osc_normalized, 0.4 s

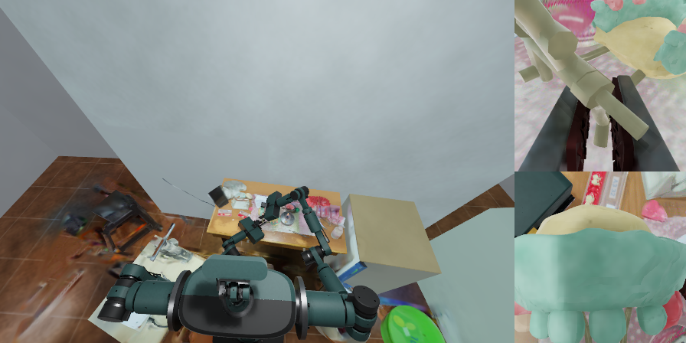R 486 -57 115, 8 58 -81, 99 -14 0, 69. L 462 -71 23, 64 -69 -34, -73 -68 1, 8. Camera -73 -63 1177, 63 4 -78, 6 -100 0

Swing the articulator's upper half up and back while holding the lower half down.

[0.006, 0.045, -0.015, -0.067, 0.007, -0.025, -0.33, 0.000, 0.000, 0.000, 0.000, 0.000, 0.000, 1.00]
